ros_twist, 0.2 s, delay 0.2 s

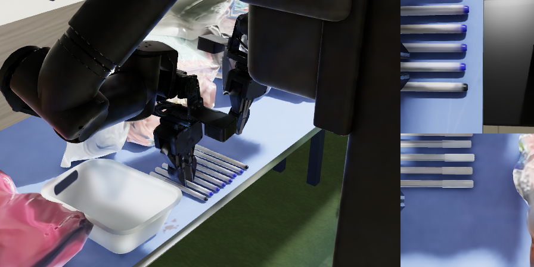R 164 -90 66, 9 20 -97, 1 -98 -21, 0. L 180 67 17, -6 -7 -100, 1 100 -7, 15. Camera -499 881 724, 53 -68 -50, -79 -62 0

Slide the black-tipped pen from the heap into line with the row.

right_twist: {linear: {x: 0.000, y: 0.000, z: 0.000}, angular: {x: 0.00, y: 0.00, z: 0.00}}
right_gripper: {position: 0.000}
left_twist: {linear: {x: 0.009, y: 0.008, z: 0.099}, angular: {x: -0.11, y: -0.12, z: 0.00}}
left_gripper: {position: 0.015}
